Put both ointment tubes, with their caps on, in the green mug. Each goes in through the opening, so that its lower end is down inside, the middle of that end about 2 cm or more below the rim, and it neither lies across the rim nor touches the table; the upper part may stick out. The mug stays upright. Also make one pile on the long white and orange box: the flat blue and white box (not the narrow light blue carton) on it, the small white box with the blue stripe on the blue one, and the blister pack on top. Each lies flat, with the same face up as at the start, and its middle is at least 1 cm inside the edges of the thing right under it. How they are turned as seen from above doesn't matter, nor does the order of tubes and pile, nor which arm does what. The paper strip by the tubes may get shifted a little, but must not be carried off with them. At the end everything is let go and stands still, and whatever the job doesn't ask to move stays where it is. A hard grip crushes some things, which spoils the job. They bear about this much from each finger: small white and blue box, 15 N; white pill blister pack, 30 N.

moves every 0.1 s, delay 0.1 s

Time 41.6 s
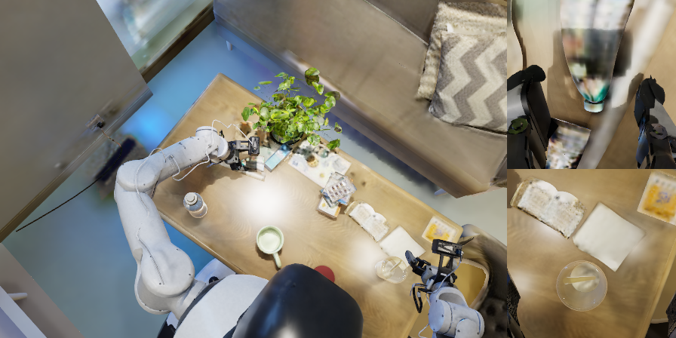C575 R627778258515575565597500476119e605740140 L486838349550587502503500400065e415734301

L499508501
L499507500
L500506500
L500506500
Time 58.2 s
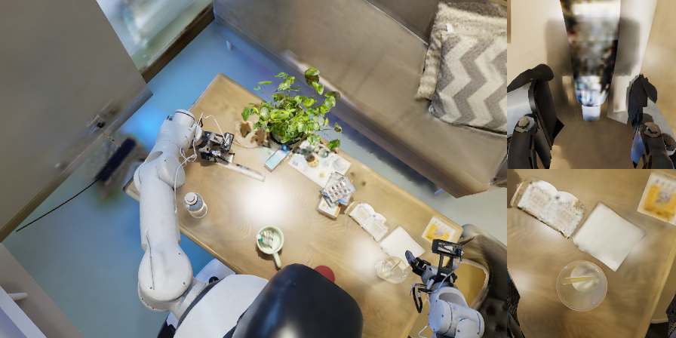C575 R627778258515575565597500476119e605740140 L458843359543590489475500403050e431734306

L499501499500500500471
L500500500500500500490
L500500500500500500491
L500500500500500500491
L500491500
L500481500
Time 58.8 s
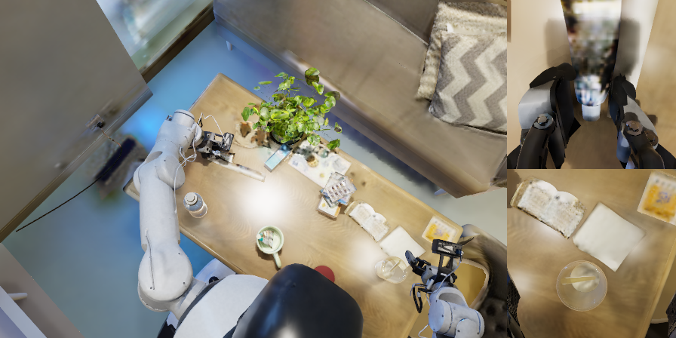C575 R627778258515575565597500476119e605740140 L458843358543590489476500403026e430732307

L501468502
L502462502
L503474502
L503489501
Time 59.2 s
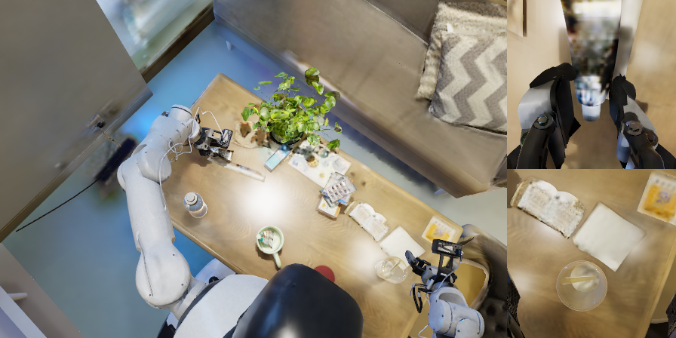C575 R627778258515575565597500476119e605740140 L458832359543590490476500403026e423722308

hold
hold
hold
hold
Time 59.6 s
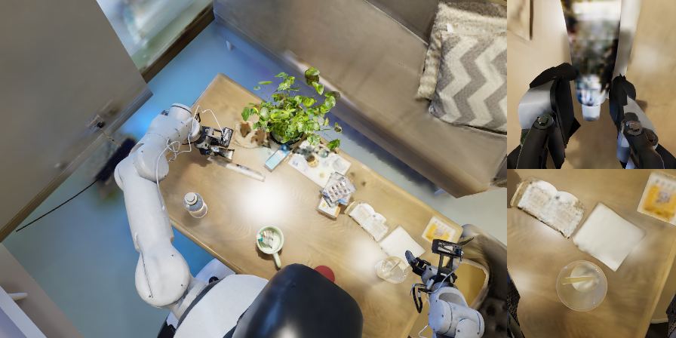C575 R627778258515575565597500476119e605740140 L458831359543589489476500403025e422720307

L503496494
L507492487500499500490
L514486479500497499490
L518482474500497498490
L520480471499497497490
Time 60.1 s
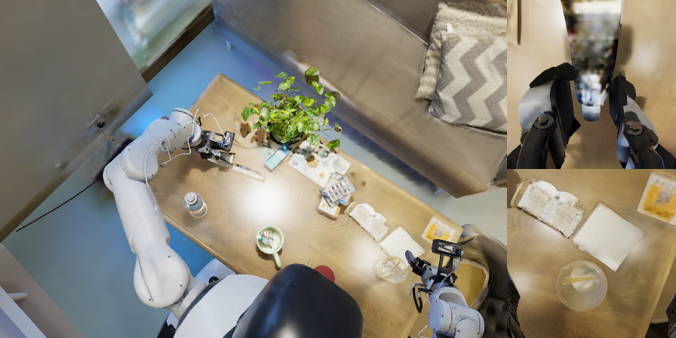C575 R627778258515575565597500476119e605740140 L460828353542590491478500402025e416715306

L520480471499497497490
L520482471500498498490
L520483471500498498490
L520484470500497498490
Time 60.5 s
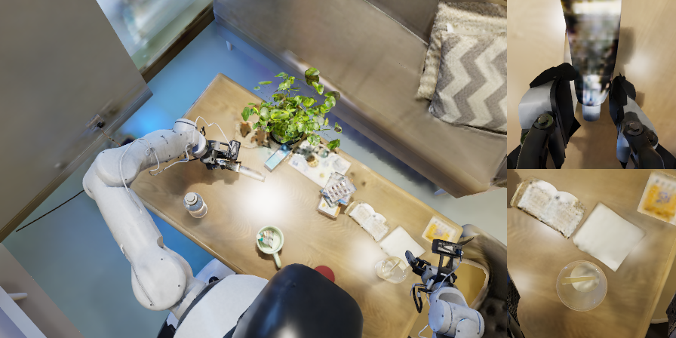C575 R627778258515575565597500476119e605740140 L467821341544589492482500402025e406709301

L519485470500497498490
L519486469500497498490
L519487469500497498490
L519488468500497498490
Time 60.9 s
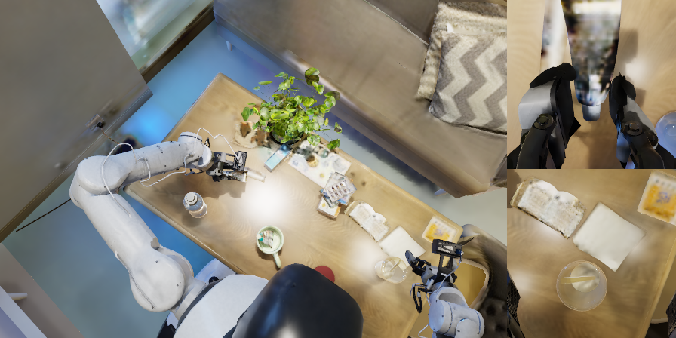C575 R627778258515575565597500476119e605740140 L473816329545589494487500401025e399708295

L519488468500497498490
L519490468499497498490
L519491468499497498490
L518492468
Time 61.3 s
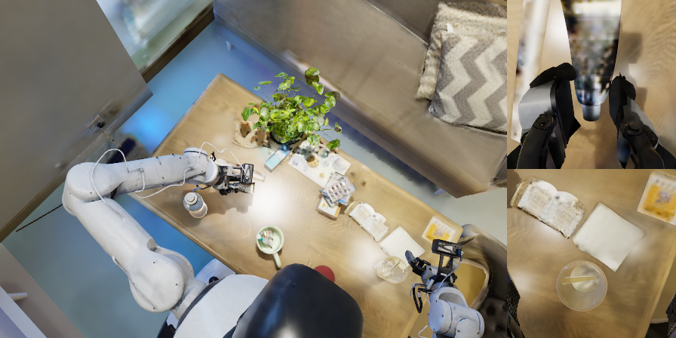C575 R627778258515575565597500476119e605740140 L480813317547588496492500400025e395708292

L518493467500498499490
L519495467500497499490
L518497465499497499490
L510499477e500505500
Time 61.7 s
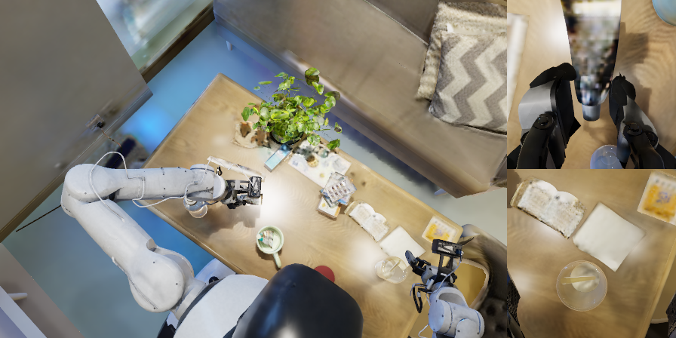C575 R627778258515575565597500476119e605740140 L487810305548588499496501400025e394708291

L508500480499499499490e501505501
L509501480500497499490
L510501476
L506500485
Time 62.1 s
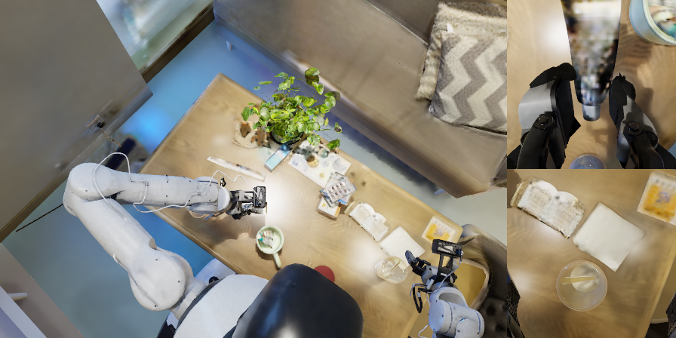C575 R627778258515575565597500476119e605740140 L491810297549587500499501400025e395709292

L505501489
L505501490499498500490
L505501488
L504501490
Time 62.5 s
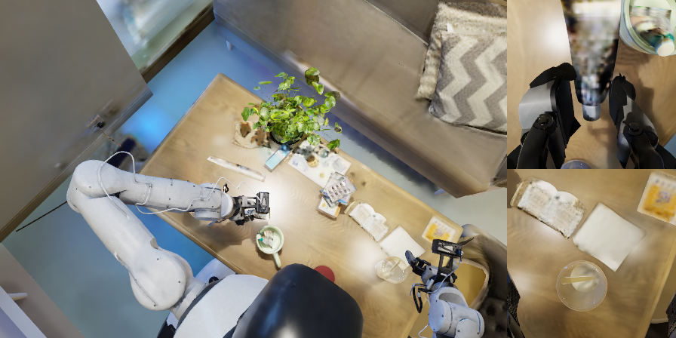C575 R627778258515575565597500476119e605740140 L493810293549587500500500400025e397709294

L503501491
L502501492
L502501493500499500490
L503501493
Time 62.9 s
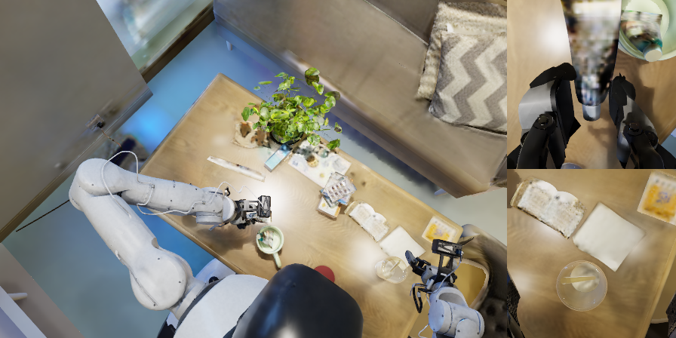C575 R627778258515575565597500476119e605740140 L495810290550587501501500400025e399710295

L503501493
L502500495
L500500498
hold
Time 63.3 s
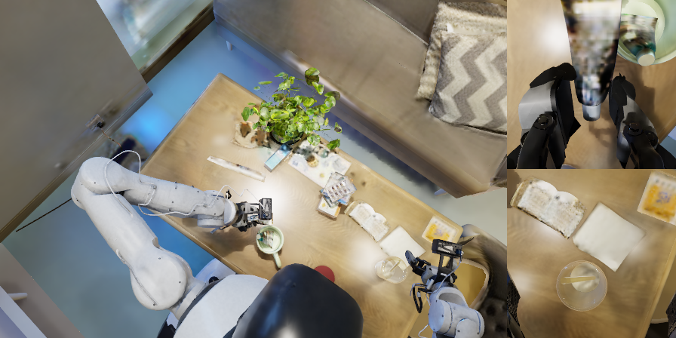C575 R627778258515575565597500476119e605740140 L495810288550587501501501400025e400710297

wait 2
L502500493500499504490
L503500486499499509490
L508498478499501513490
L510497477500501516490
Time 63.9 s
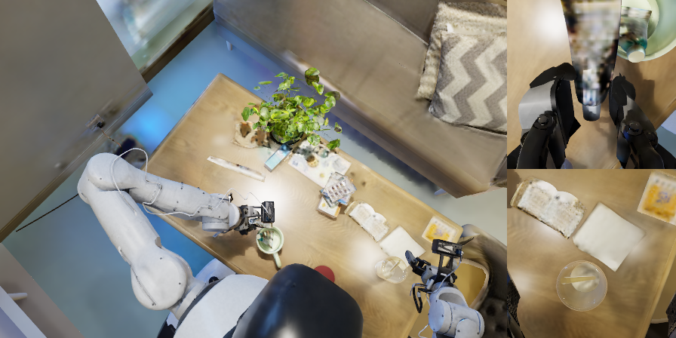C575 R627778258515575565597500476119e605740140 L495811285541591501503499400025e406710300

L512496477500502516490
L512497479500502516490
L512499485501501516490
L512501487501501517490
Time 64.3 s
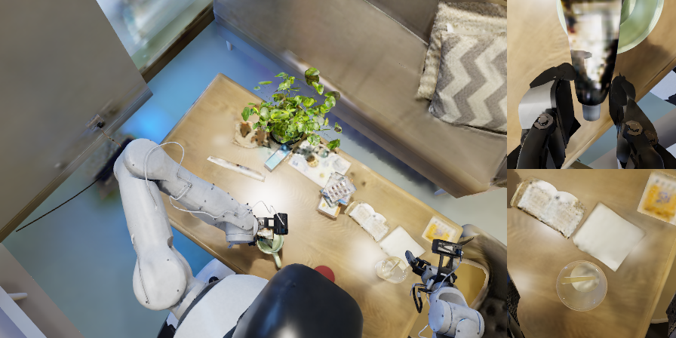C575 R627778258515575565597500476119e605740140 L498810276517599500503499400025e427710309

L511504492500501517490
L511505496500501516490e549510501
L510508500500500517490e546511498
L511510499500500517490
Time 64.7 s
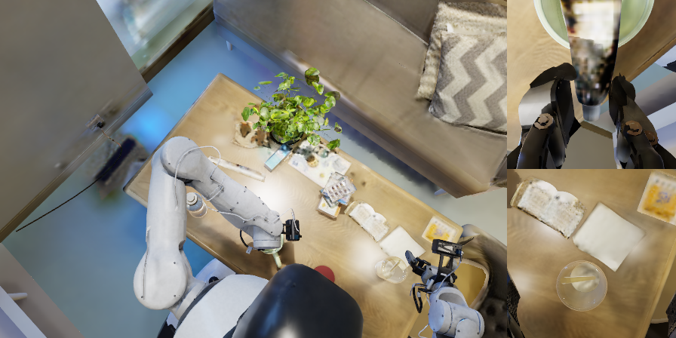C575 R627778258515575565597500476119e605740140 L500812272491600499502500400025e449712312

L513514501500500517490
L513516501500500515490
L510512502500500510490
L507510501500500507490e527498491
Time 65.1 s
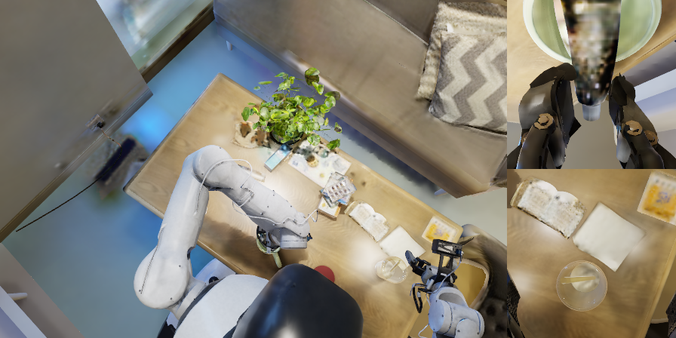C575 R627778258515575565597500476119e605740140 L504817272469595499502500400025e466716308

L505510501500500506490e525495491
L506509504502500504490
L505507503501500503490
L504506501500500503490
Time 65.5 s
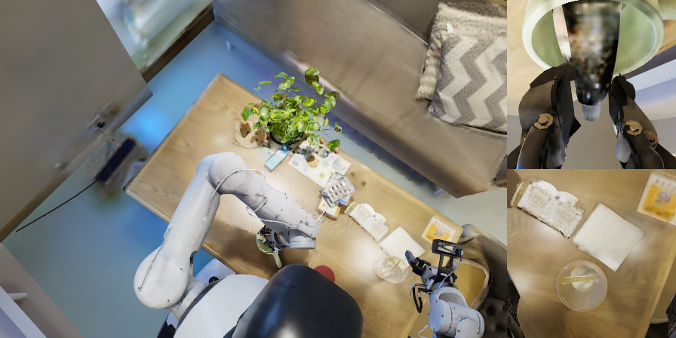C575 R627778258515575565597500476119e605740140 L506820272462592499502500400025e475717305

L503506500500500503490e517495492
L503506500500500503490e518493491
L504505505501501503490
L504504504
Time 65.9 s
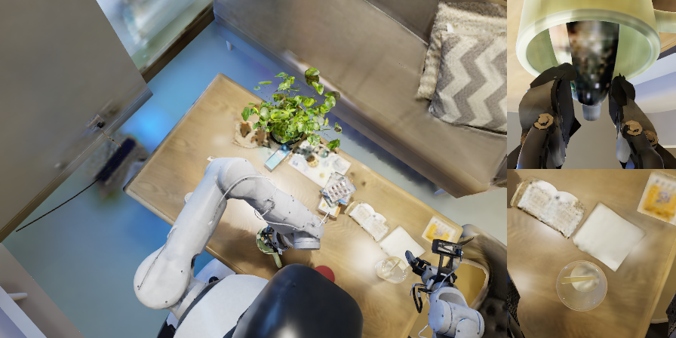C575 R627778258515575565597500476119e605740140 L507823272458591498502499400025e480716302

L502502501
Le505497497
Le504496498
L501500502
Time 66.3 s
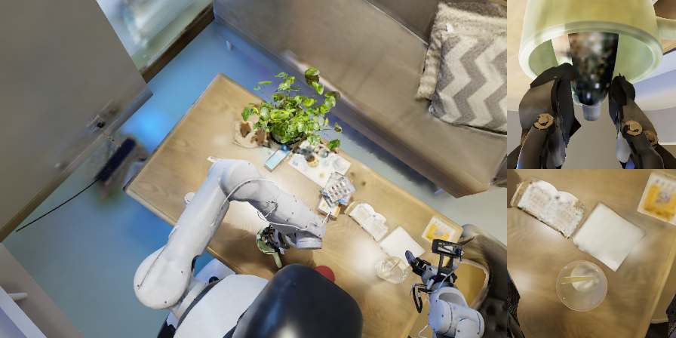C575 R627778258515575565597500476119e605740140 L507823272456590498502499400025e482716301

hold
hold
hold
L500500500500500500515
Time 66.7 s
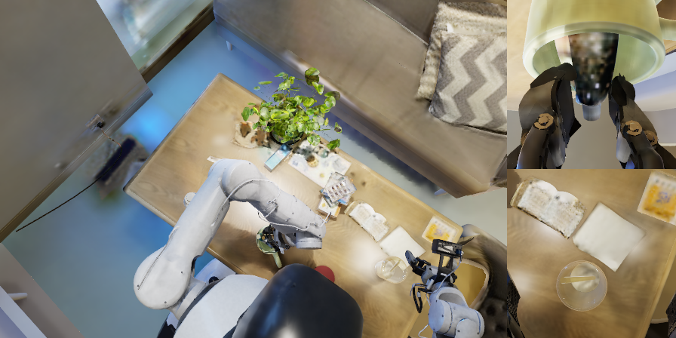C575 R627778258515575565597500476119e605740140 L508823272457590499502499400025e482716301

L500500500500500501515
L500500500500500500512
hold
hold
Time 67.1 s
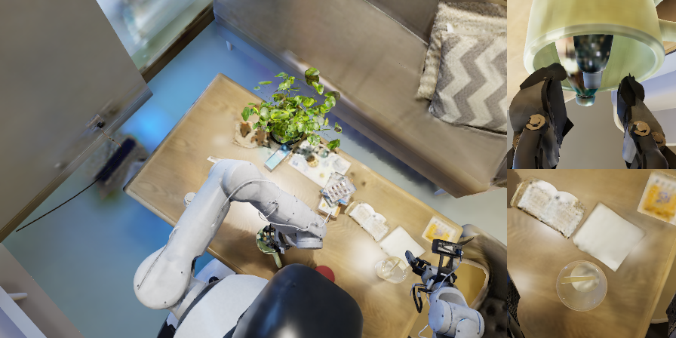C575 R627778258515575565597500476119e605740140 L508823272457590499502499400038e483716301

hold
hold
L500492500
L500483500
L501472501500500499500
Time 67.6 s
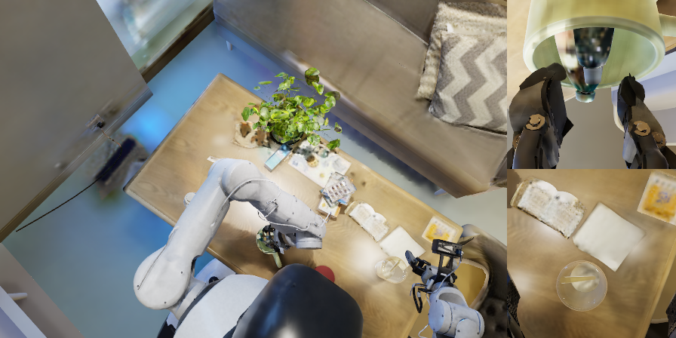C575 R627778258515575565597500476119e605740140 L507822272457590499502500400038e482714302

L501467501500500497500e492469505
L500467503501500490500e479464510
L499470507502500484500
L497474507501500482500
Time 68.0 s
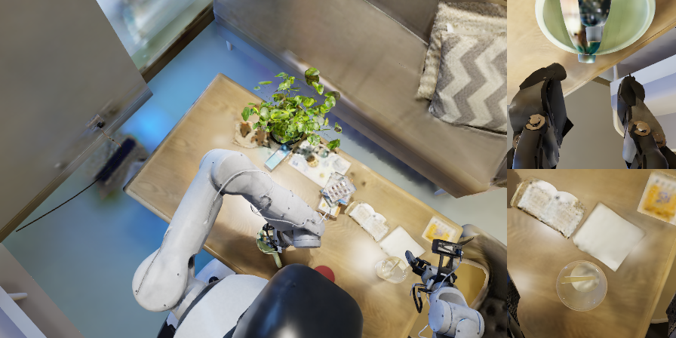C575 R627778258515575565597500476119e605740140 L508810273465594499502500400038e476703304

L498478506500501481500
L497479506500501481500
L496479506500500481500
L496479506500500480500
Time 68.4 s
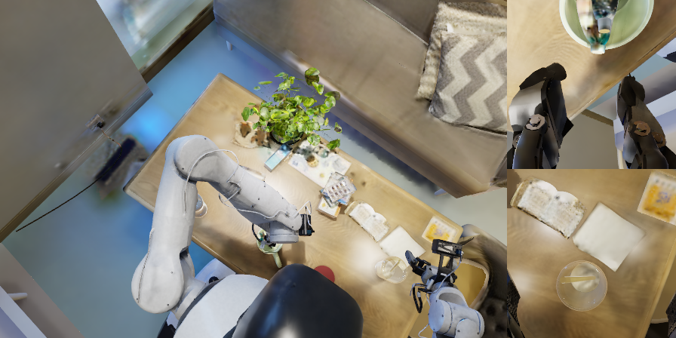C575 R627778258515575565597500476119e605740140 L507801276491600500502500400038e456695309

L496479506500500481500
L495479505500500481500
L496480505500500481500e435506490
L496488502500500489500e460507493
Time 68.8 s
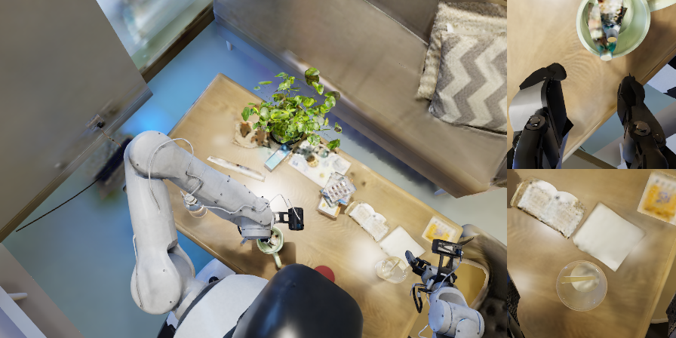C575 R627778258515575565597500476119e605740140 L506793280519598501502501400038e434693309

L498496499500500497500
hold
hold
hold
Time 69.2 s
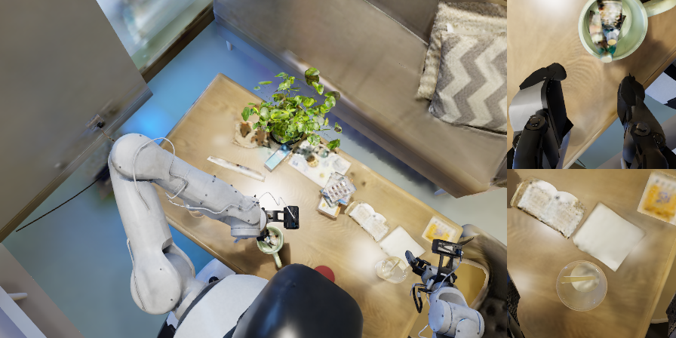C575 R627778258515575565597500476119e605740140 L505791280525597501502501400038e425694308

hold
hold
hold
hold
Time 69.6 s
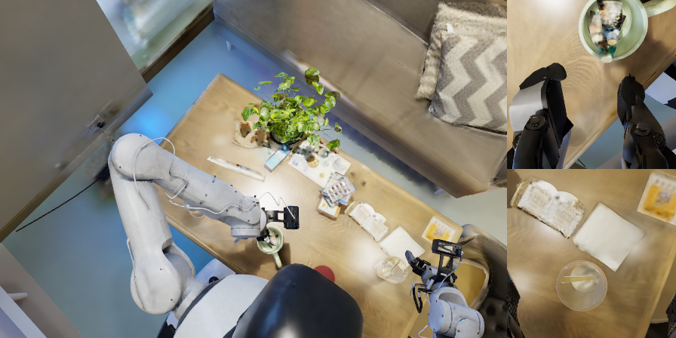C575 R627778258515575565597500476119e605740140 L505791280525597501502501400038e425694308

hold
hold
hold
hold
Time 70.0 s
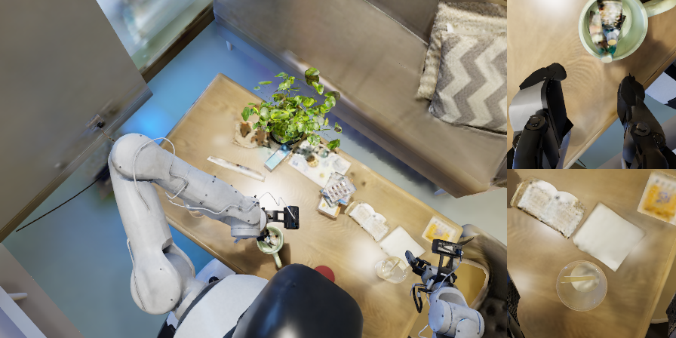C575 R627778258515575565597500476119e605740140 L505791280525597501502501400038e425694308

hold
hold
hold
hold
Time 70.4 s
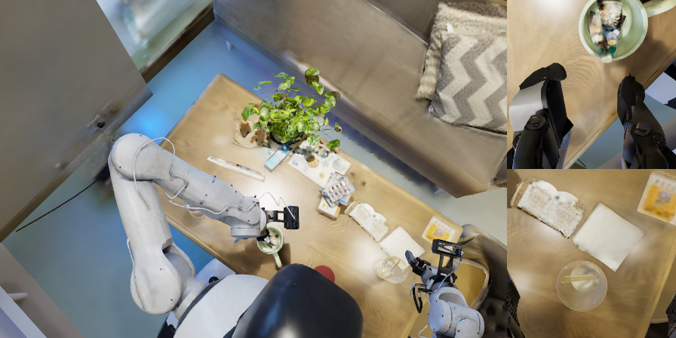C575 R627778258515575565597500476119e605740140 L505791280525597501502501400038e425694308

done
